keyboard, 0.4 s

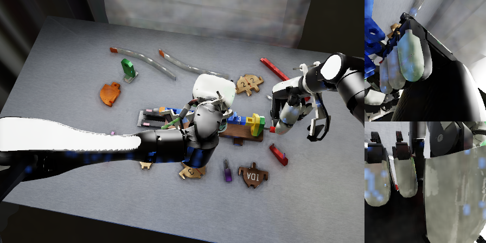R 251 703 288, -61 61 -51, -8 -69 -72, 12, tips 39 91 66, 42 57 74, 24 77 -1, 40 74 -13, 55 71 -26. L 94 677 309, 40 92 -5, 17 -2 99, 14, tips 21 -90 81, 23 -52 86, 15 -74 13, 32 -73 3, 49 -72 -7. Camera 750, 0 92 40, 100 0 0

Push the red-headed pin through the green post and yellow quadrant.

R> a4 w1 x12 L> x14
